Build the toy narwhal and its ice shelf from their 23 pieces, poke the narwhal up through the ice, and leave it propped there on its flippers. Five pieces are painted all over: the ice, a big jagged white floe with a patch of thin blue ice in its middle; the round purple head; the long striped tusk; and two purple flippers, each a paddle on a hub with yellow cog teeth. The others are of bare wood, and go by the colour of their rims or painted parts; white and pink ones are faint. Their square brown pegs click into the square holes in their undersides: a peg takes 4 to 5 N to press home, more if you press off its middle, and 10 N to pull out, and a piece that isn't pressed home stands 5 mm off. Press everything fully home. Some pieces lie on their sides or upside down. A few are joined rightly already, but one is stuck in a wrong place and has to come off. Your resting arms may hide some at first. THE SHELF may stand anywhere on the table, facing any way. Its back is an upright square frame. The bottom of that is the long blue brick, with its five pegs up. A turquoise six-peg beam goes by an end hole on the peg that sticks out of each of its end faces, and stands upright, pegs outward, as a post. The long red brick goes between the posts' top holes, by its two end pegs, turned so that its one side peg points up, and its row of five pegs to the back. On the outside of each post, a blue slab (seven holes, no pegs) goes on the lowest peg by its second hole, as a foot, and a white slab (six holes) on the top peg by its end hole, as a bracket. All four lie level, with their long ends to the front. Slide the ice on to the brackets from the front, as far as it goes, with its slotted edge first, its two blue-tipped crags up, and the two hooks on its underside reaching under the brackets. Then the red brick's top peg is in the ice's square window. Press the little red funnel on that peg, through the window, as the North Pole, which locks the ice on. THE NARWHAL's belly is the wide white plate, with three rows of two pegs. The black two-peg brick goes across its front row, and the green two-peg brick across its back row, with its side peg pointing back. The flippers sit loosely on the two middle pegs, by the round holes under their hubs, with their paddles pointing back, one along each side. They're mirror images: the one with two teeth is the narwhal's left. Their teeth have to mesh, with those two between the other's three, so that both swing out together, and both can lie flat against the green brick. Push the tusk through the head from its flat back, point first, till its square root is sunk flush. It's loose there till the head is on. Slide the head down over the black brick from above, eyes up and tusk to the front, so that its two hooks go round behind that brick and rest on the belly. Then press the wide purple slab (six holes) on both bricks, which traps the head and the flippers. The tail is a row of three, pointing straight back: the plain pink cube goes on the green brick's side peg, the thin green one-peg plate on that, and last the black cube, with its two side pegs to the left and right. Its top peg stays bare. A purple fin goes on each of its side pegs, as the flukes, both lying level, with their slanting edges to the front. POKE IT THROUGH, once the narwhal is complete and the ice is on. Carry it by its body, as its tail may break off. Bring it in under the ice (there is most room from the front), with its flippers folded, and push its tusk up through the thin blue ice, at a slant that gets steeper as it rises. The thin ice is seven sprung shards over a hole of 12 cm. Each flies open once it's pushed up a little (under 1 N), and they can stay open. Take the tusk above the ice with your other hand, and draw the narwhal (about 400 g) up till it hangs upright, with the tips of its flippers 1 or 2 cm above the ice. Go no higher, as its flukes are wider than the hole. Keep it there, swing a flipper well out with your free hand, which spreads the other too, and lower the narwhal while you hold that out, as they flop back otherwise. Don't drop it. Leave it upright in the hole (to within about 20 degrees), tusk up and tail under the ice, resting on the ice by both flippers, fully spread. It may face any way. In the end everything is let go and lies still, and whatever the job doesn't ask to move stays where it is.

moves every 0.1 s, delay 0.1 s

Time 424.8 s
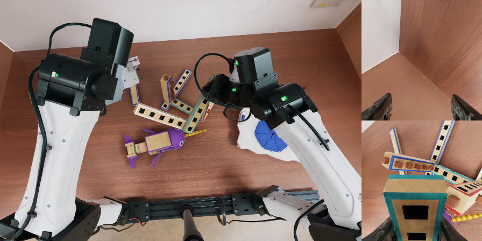C571 R521633321450574545580560491031 L444611318451574546537565434050

R510490494502498501490 L480537541504467468505
R511489493502498501490 L484542541504467468500
R510489494503498501490 L487542543506466467500
R510488494503498502490 L491545544507465467500
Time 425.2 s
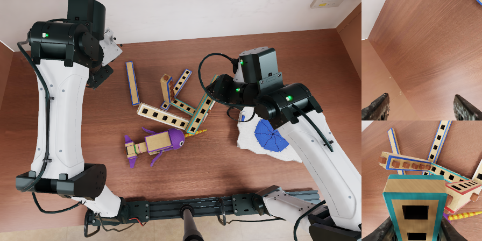C571 R523633321450574545580559491031 L435622332458585533574553457054

R510489494503498502490 L494548543507464467500
R511490493 L498550544509463467500
R511491493 L501551546510463467500
R509481495504498502490 L505559541507462467505
